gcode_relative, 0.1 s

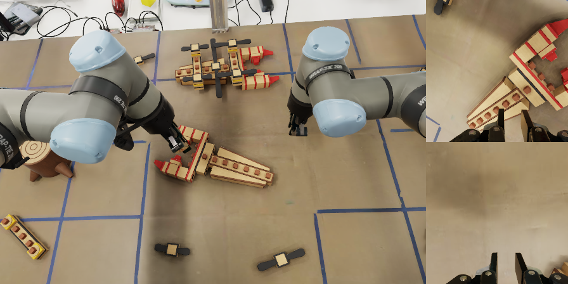R 528 -202 91, -5 1 -100, -100 6 5, 22. L 448 89 189, -10 -29 -95, 88 43 -22, 21. Camera 181 -18 786, 41 5 -91, -2 -100 -7

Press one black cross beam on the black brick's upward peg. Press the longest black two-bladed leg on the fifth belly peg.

T1 G91 G1 X12.2 Y-26.7 Z-0.2 A0.1 B-0.4 C3.4 S21.7
T2 G91 G1 X-9.2 Y19.1 Z-1.5 A1.4 B1.7 C7.8 S21.5
